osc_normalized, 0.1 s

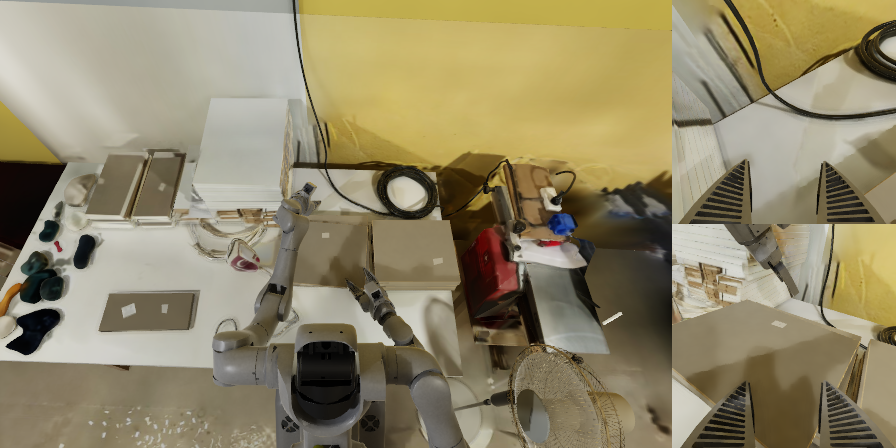R 388 -103 146, 80 38 -46, 47 -87 10, 70. L 749 80 145, 67 -19 -72, -50 -83 -24, 71. Camera -145 -12 1454, 50 -1 -86, 0 -100 1

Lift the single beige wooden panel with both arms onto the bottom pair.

[0.089, 0.024, 0.025, -0.044, -0.003, -0.027, -0.20, 0.001, -0.005, 0.001, 0.000, 0.000, 0.000, -0.19]
